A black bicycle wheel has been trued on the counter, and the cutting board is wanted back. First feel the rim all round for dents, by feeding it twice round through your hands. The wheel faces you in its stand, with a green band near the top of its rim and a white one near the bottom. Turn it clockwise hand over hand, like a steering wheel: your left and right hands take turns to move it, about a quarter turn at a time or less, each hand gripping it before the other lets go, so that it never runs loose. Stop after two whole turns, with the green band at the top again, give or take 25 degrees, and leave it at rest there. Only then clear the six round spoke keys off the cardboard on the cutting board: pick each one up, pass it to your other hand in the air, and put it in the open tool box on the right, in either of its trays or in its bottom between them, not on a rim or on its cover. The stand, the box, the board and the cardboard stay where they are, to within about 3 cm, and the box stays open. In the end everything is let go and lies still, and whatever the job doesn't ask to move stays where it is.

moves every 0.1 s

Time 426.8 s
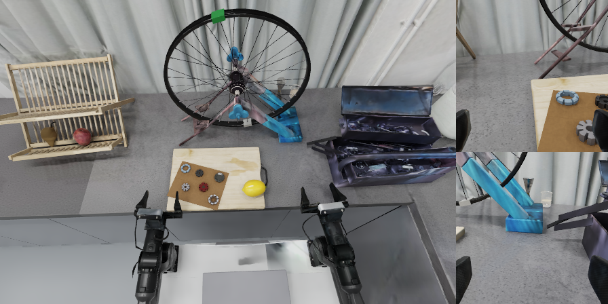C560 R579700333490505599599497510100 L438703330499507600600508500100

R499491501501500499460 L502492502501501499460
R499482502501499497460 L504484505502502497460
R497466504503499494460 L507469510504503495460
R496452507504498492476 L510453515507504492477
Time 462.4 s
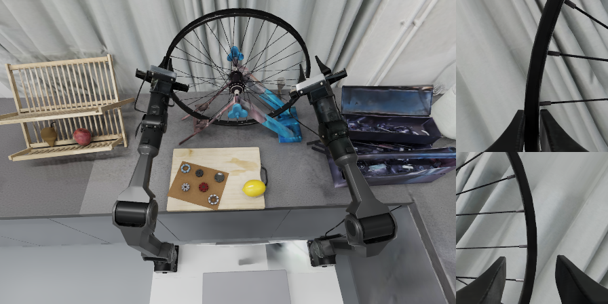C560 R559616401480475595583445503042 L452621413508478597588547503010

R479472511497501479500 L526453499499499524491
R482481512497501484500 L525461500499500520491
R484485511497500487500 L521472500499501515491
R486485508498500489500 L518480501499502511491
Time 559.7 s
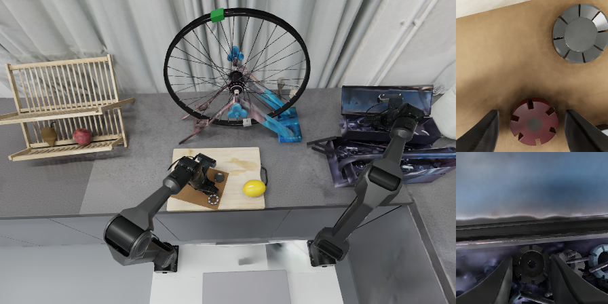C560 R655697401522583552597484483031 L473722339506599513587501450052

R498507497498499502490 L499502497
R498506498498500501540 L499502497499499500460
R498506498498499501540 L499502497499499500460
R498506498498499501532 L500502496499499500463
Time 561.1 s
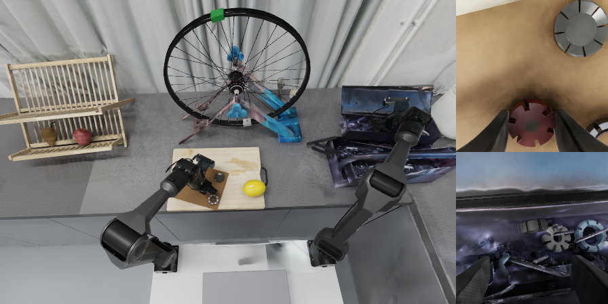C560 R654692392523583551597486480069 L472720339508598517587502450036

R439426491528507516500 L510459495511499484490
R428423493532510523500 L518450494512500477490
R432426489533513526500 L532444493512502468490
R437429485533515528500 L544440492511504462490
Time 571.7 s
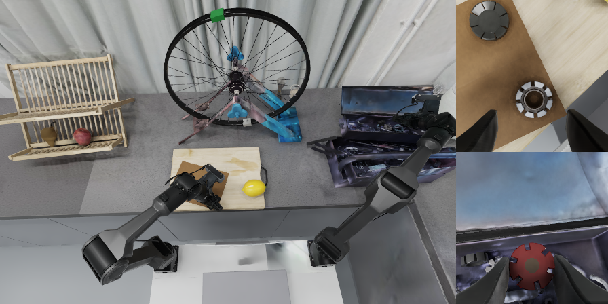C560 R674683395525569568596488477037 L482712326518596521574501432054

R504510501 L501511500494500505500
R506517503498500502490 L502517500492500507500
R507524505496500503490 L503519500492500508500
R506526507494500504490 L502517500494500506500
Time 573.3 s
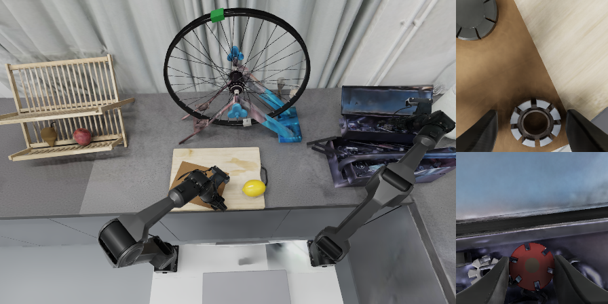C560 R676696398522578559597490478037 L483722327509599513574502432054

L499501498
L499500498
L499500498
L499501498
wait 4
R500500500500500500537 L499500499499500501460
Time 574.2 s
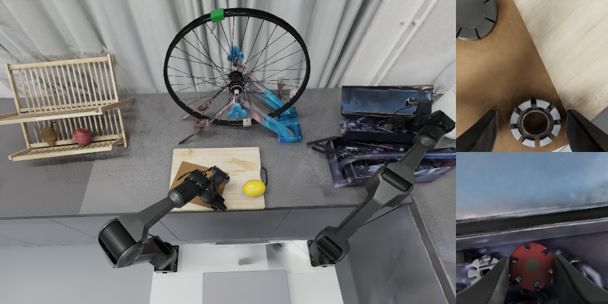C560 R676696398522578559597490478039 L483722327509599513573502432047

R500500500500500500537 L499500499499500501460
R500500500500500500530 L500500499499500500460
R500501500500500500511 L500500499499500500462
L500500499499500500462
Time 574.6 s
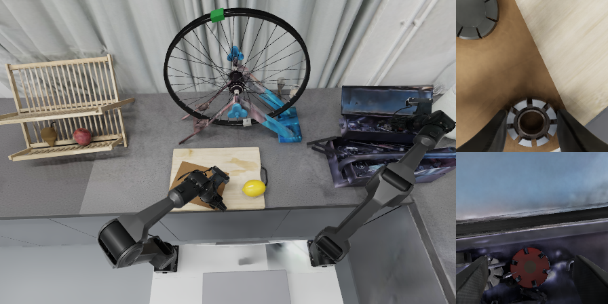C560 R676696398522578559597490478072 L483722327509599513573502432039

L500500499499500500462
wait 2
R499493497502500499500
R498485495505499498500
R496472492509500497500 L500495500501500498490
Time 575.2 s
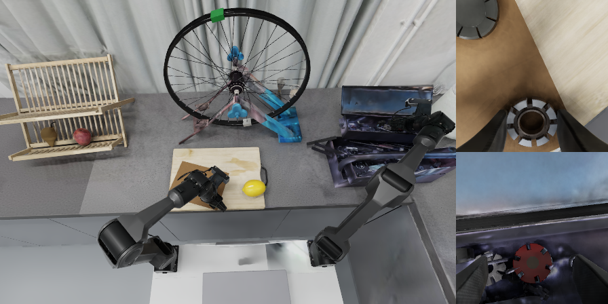C560 R675695397521577560597490478072 L483722327509599513574502432039

R495460491512500496500 L500489499503500497490
R481454489515502501500 L500480499505500494490
R466453488516504506500 L501472500508500491490
R448454488517506513500 L508459504510498482490
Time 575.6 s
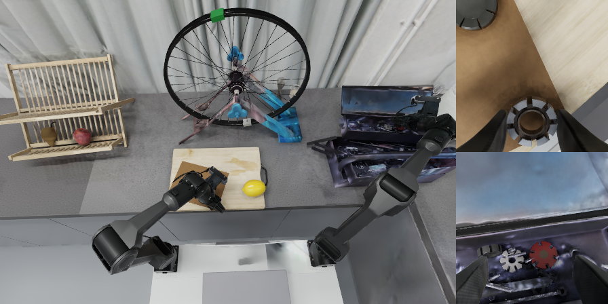C560 R668681392521569569597495475072 L483718324514598514574499433039

R436456488518507519500 L513450505510497475490
R428458490519507523500 L524443508509496467490
R425460491519506524500 L533438512508496461490
R425464490519505525500 L542432516509496456490
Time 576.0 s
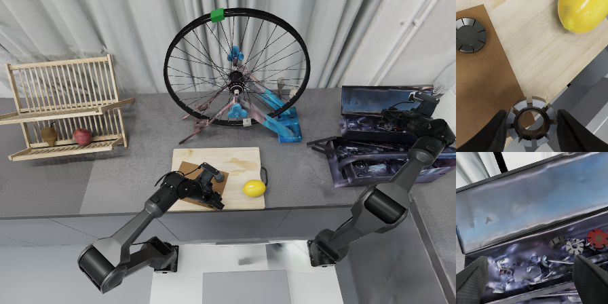C560 R644665385513559579592522468072 L489705324543588518574477437039

R426467489518504527500 L546426517510497454490
R426474485518504530500 L548420518511497453490
R426480483517504533500 L548416518511497453490
R427488479515503536500 L544418518510496456490
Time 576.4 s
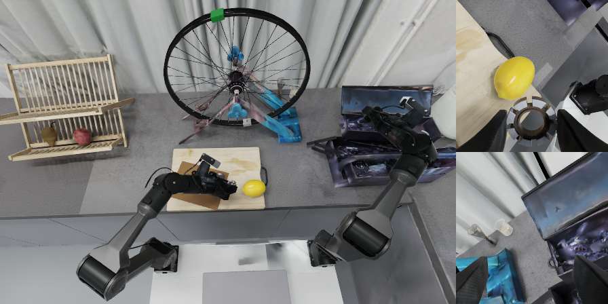C560 R617654376502546589580553471072 L505685327578558523557450435039

R428493476514502538500 L538423517508496460490
R430501473512501541500 L529436516506496468490
R432506471511500543500 L523447513504496475490
R435511470509497544500 L513461510503496484490
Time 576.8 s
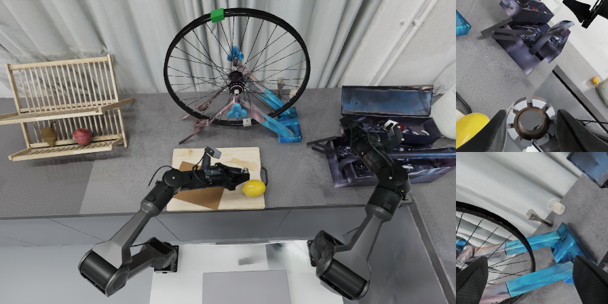C560 R591651361488530595552583480072 L515671331591532527542438434039

R437514469508495545500 L506471507503497490490
R437515469505490545500 L502477505503497493490
R436514469502486546500 L502479504503498494490
R436513470497479546500 L502479504503498494490
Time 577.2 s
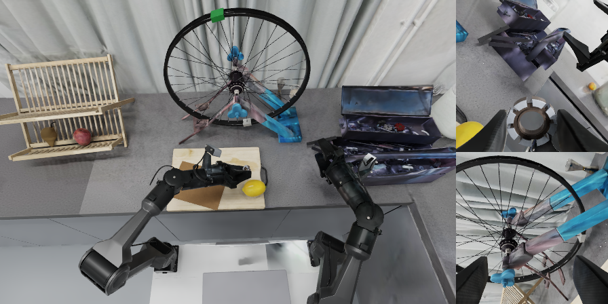C560 R566654343467511594514599493072 L516669332591530528541437434039

R439514472492474547500 L501479504502498494490
R443514476485470544500 L501483503502498495490
R443513478480466541500 L500489501501499497490
R446512487473466533500 L500494500
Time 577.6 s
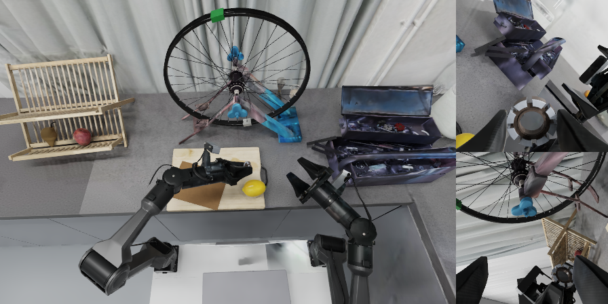C560 R545657329435500576477595481072 L517665333592525530539437433039

R446513495469466526500 L500497499
R448515508469470516500
R449515517471473509500
R454513521477479504500
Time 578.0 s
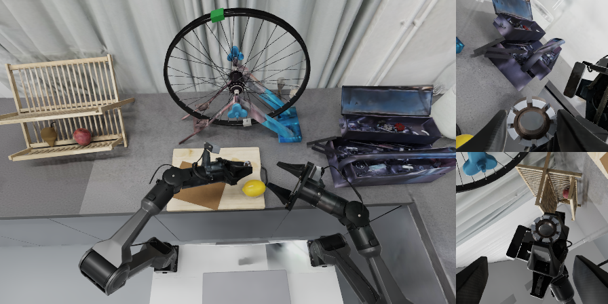C560 R529660326414506551475582449072 L517664333592525530539437433039

R459512521481483501500
R462512519484485500500
R464512518486486500500
R466512516487488500500
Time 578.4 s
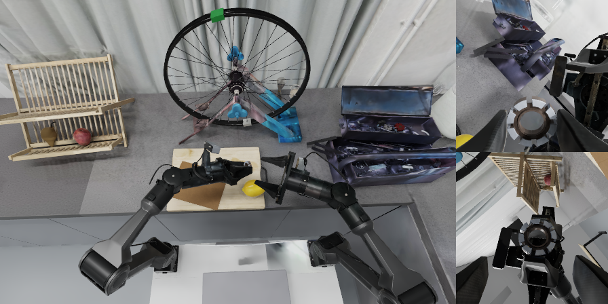C560 R520661330409513539484576437072 L517664333592525530539437433039

R467512515488488500500
R475510512490491500500
R483509508492494501500
R487508505493495502500
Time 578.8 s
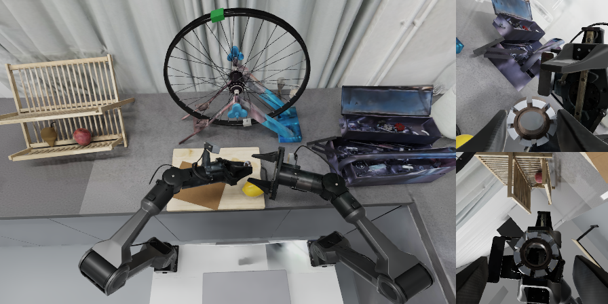C560 R515663332407516534488574433072 L517664333592525530539437433039

R489508504494495501500
R490508505494495501500
R490508505494495501500
R491507503495495501500
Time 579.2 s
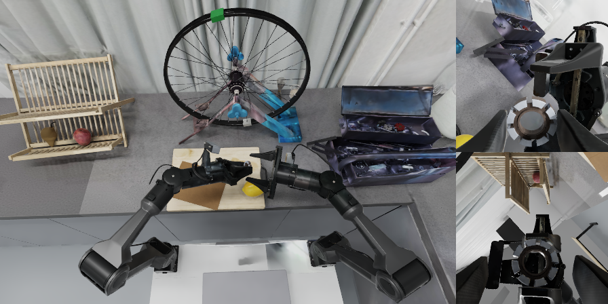C560 R513664333407517532489571430072 L517664333592525530539437433039

R494504500497496501500
R497502499
hold
hold
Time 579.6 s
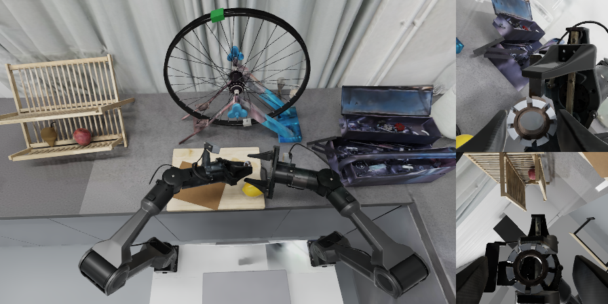C560 R512665333406517529490570429072 L517664333592525530539437433039

hold
hold
R500500500500501500460
R500500500500501500460
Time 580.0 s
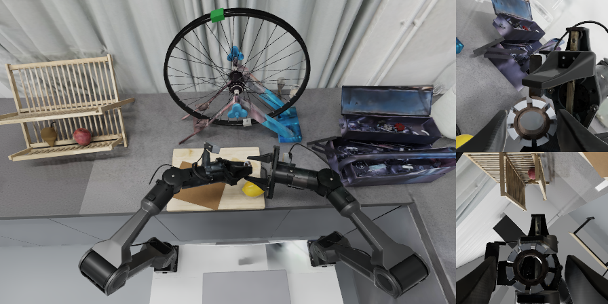C560 R512665333406517529490570429049 L517664333592525530539437433039

R500500500500500500460
R500500500500500500461
R500500500500500500461
R500500500500500500461
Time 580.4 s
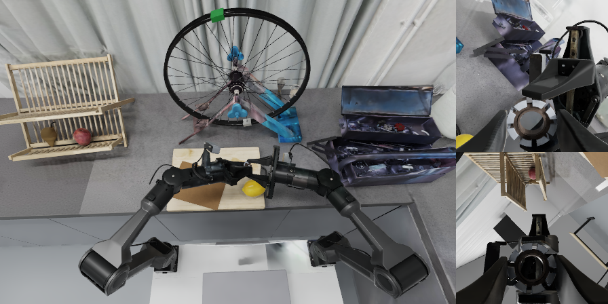C560 R512665333406517529490570429039 L517664333592525530539437433039

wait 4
L499500500500500500516
L499500500500500500516
L500500500500500500513
hold
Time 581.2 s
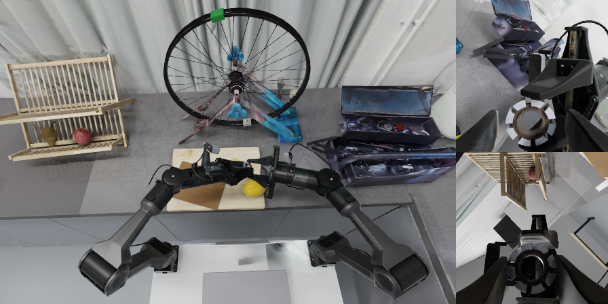C560 R512665333406517529490570429039 L517664333592525530539437433053

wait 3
L496500500
L493499499
R504500498 L489498497
R509499497 L487499495
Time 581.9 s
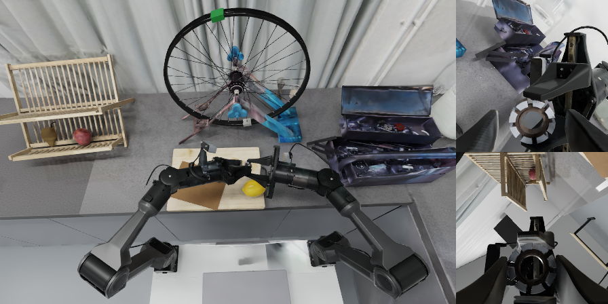C560 R513665333406516530490570429039 L514662333592524531539437433054

R517498495 L481506496499501505500
R523498492501501499490 L476514497498500509500
R533498496507506495490 L476531504496499518500
R540498502512511491490 L478544512494498526500
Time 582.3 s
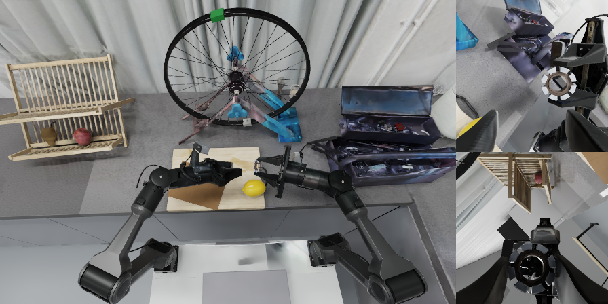C560 R521663334408516535488574433039 L507666332589534531546440434054

R549497513519518485490 L479555519493497533500
R555498522523522480490 L479563525492496536500
R562496530525526474490 L478566527492496538500
R567493534525528470490 L478565527493496539500
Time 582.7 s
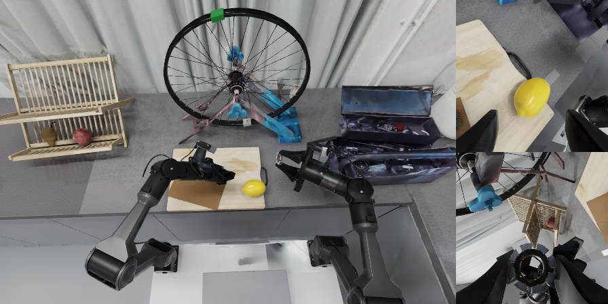C560 R540661341423522560493590458039 L499685338568568527567457440054

R573491537522527466490 L477562527495497539500
R578491540519527464490 L477559527497497539500
R582491541514523463490 L478552525500498536500
R584491542509521462490 L479544523502498532500
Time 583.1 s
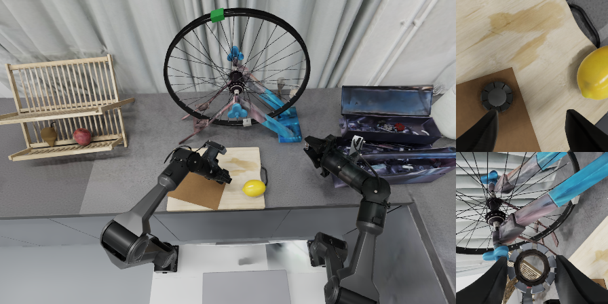C560 R564655353452530582522595478039 L493704344535591520580482443054

R587493544505517462490 L482533520504499526500
R589493544502515463490 L485525517505499521500
R591495543500512462490 L488514512505500513500
R591497541498510462490 L490506509504500508500
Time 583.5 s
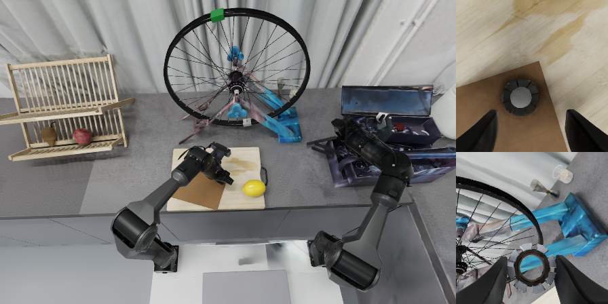C560 R590654367476543587556579476039 L490711347519596520582496443054

R592503538496507462490 L492502508504500505500
R592505534495505462490 L492501507504500505500
R592511530493503463490 L492501507504500505500
R591516527491502463490 L492501507504501505500
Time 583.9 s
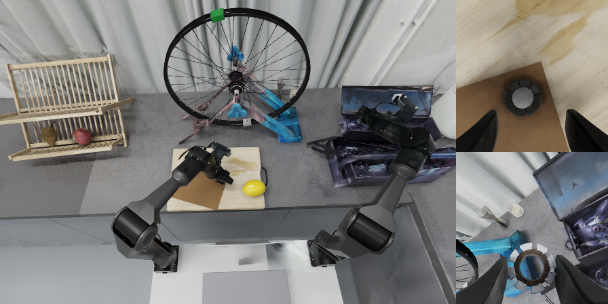C560 R617659380494556582581551471039 L489711347517596521582497443054

R589522522489501464490 L493501506504501504500
R587525518488500465490 L496501504502501502500
R584526514488498467490 L498501502
R582524512488497467490
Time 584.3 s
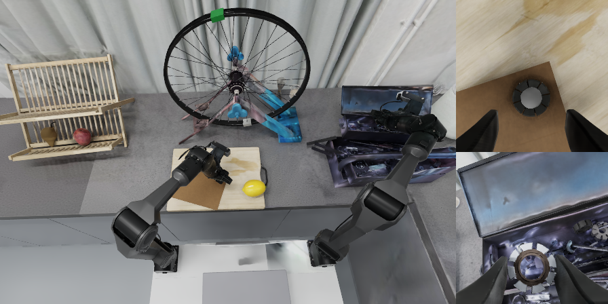C560 R642675389506570571594519473039 L488712348515596522582500443054

R574518509490497469490
R567511507491497471490
R554500505495498475490
R545490503498499478490
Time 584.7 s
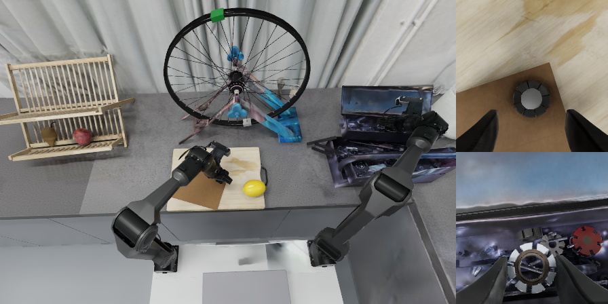C560 R659689393514578561598497481039 L488712348515596523582501443054

R530480499501501483490
R520472497504503486490
R514468495505504488490
R512467495506504488490
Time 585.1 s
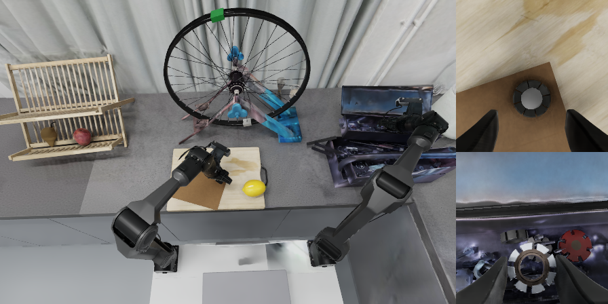C560 R662691394516579560598492483039 L488712348515596522582501442054

R512467496506504489490
R511467496506504489490
R510470496506504490490
R508476498505503493490
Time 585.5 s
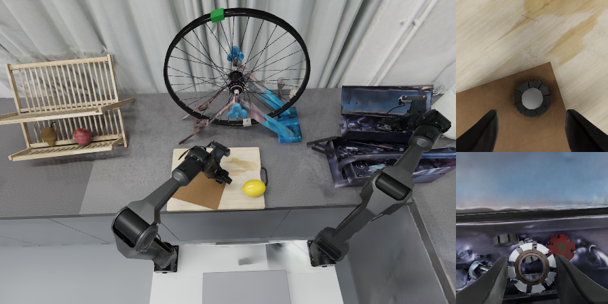C560 R664685393523575562597486481039 L488712348515596522582501442054

R505487499504502496490
R503497500
hold
hold
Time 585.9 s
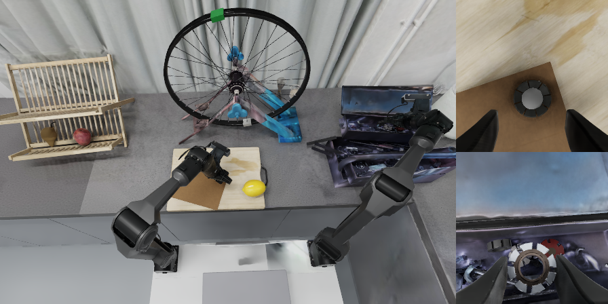C560 R665682393526573564597484480039 L488712348515596522582501442054

R499502500
hold
hold
hold
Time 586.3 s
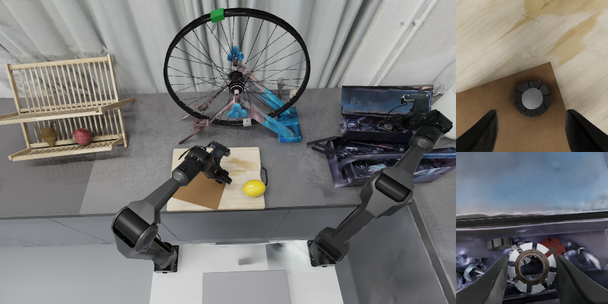C560 R665683393526573563597484480039 L488712348515596522582501442054

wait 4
R500505502499500500490 L500505501498499502500
R501509503 L501511501495499504500
R502517505497501502490 L502518502493499506500
R502525508494501503490 L502521502492499507500
R502528509492500504490 L502519501493499505500
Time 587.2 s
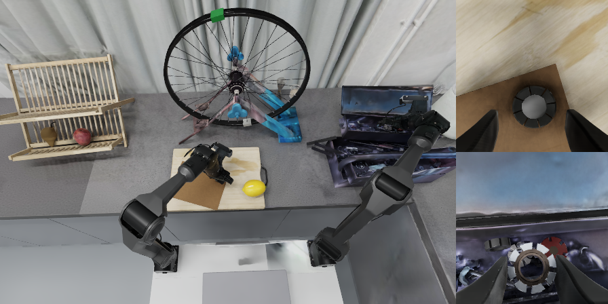C560 R666687394526575561596484479039 L488718349510598516582501443054

R502528508491500504490 L502516500495500504500
R501524505491500504490 L502512499497500502500
R500521504491500504490 L502510500
R498515502493499503490 L502506499
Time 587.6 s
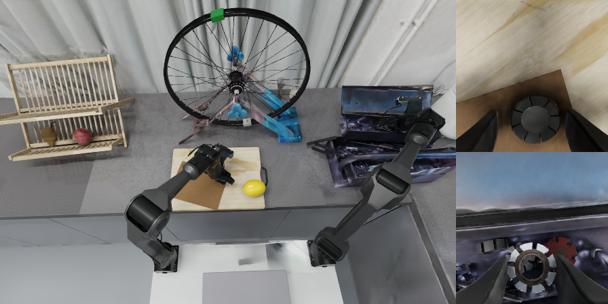C560 R667694396523580556597486479039 L488722350508599513582501443054

R497510500495499502490 L501504498
R497505499497499501490 L500503497
R497503499 L500503497
R497503499 L500503497
R497503499 L500503497
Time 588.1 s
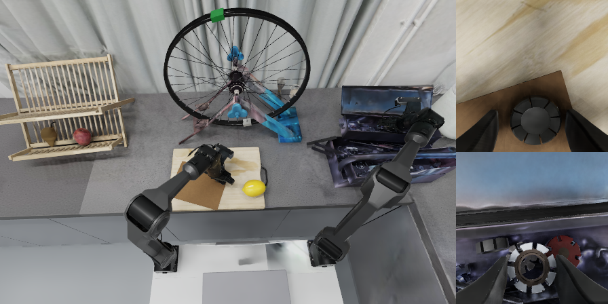C560 R667695396522581554597487480039 L488722350508599513582501443054

R498503499 L500502498
R498502500 L500502498
L500502498
L500502498
